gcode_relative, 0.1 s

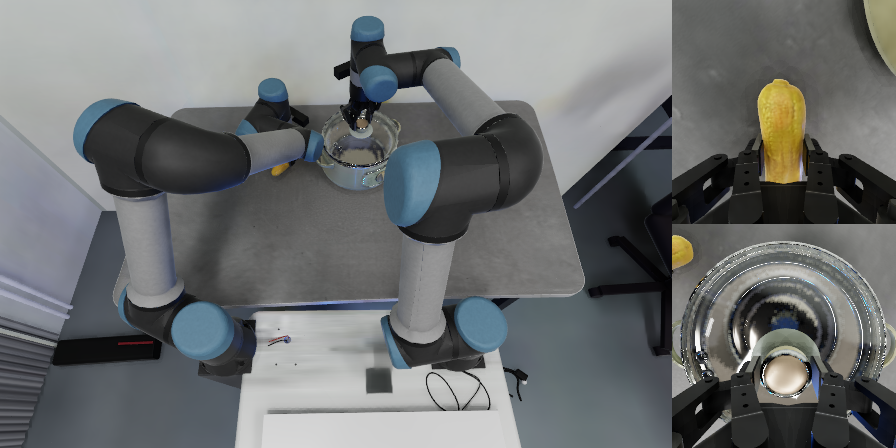R 599 -74 202, 0 0 -100, 51 -86 0, 43. L 595 166 44, 1 0 -100, -64 -77 0, 31. Camera -177 9 998, 48 0 -88, -2 -100 -1

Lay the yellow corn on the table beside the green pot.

T1 G91 G1 X0.0 Y0.0 Z-1.0 A0.0 B0.0 C0.0 S3.1
T2 G91 G1 X0.0 Y0.0 Z-1.0 A0.0 B0.0 C0.0 S0.0
